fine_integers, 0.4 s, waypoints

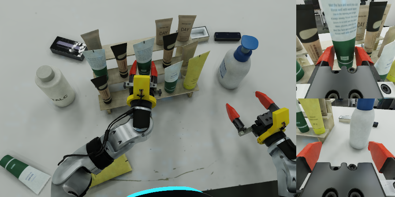R 293 -261 89, 95 27 -18, 27 -96 -1, 87. L 399 -9 149, 99 -17 -3, -17 -99 -2, 36. Camera 83 20 639, 41 -5 -91, -12 -99 0
29269,-26105,8856,-22588,-3034,-18866,8660,39911,-886,14893,21702,-2055,21173,3568

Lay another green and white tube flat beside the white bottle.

29293,-26112,8822,-22700,-3035,-18825,8660,32643,2866,14075,23357,-6007,17090,2456
